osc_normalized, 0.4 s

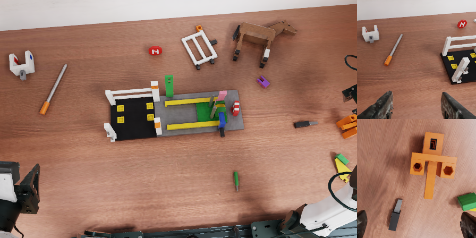R 302 -477 132, 6 -13 -99, -95 -31 -2, 83. L 186 379 256, 89 -13 -45, -14 -99 0, 40. Camera 49 61 910, 33 -4 -94, -8 -100 1

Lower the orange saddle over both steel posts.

[-0.040, -0.073, -0.029, 0.033, 0.024, -0.069, -0.74, 0.000, 0.000, 0.000, 0.000, 0.000, 0.000, 0.17]
